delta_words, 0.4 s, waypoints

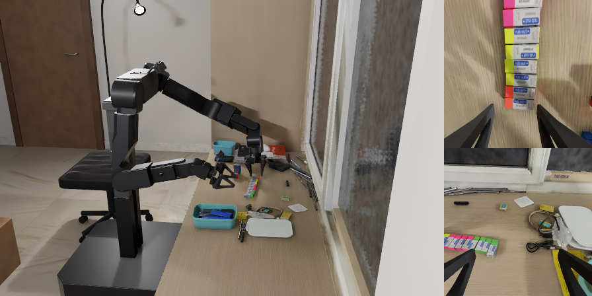R 45 708 1538, 94 34 -10, -9 -3 -100, 99. L 169 787 1784, 7 98 -20, -97 11 22, 50. Camera 813, 0 34 94, 100 0 0

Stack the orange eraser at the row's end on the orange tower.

R down 1 near 2 L left 3 down 10 tipaway 0 close 1
